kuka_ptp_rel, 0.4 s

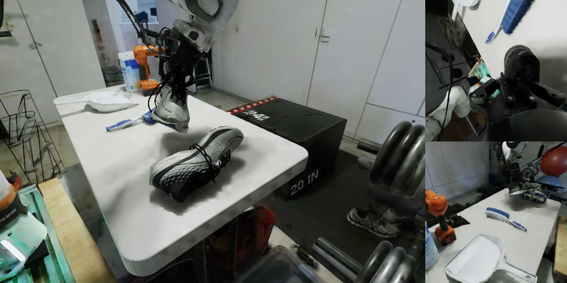R joints -18 21 14 -90 13 76 124, 500 23 183, -54 33 -77, 58 -52 -63, 22. Camera 134 -600 403, 58 63 -51, 73 -69 -3

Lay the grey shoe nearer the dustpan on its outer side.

PTP_REL {A1 -5.24, A2 3.19, A3 -3.22, A4 -5.29, A5 19.62, A6 5.38, A7 13.16}
GRIP(0.1)
